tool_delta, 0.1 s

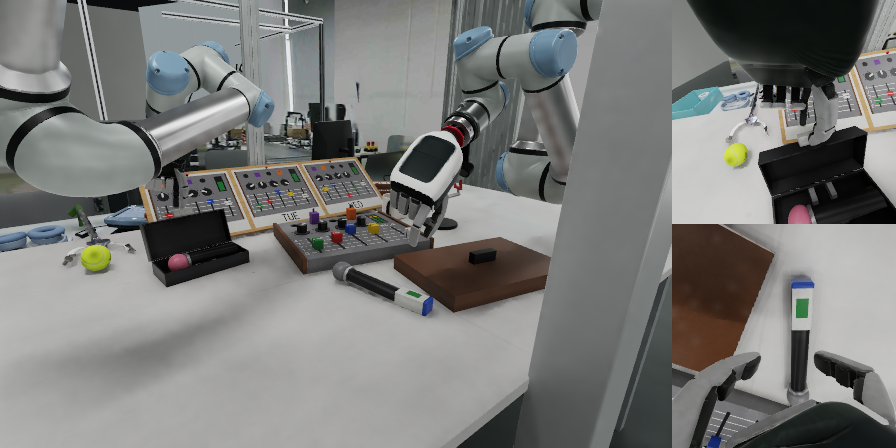R 172 250 688, -13 99 11, -66 0 -75, 47, tips 29 100 208, 30 161 208, 11 102 144, -14 105 142, -31 108 141. L -418 248 930, 12 98 -13, -66 18 73, 40, tips -30 95 212, -33 148 214, -14 98 148, 10 103 143, 26 109 141. Camera 398, 0 31 95, 100 0 0

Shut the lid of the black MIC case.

R500500500500500500506t500500500m500500500r500500500 L501497511500500500507t500501500i500499500l500500500
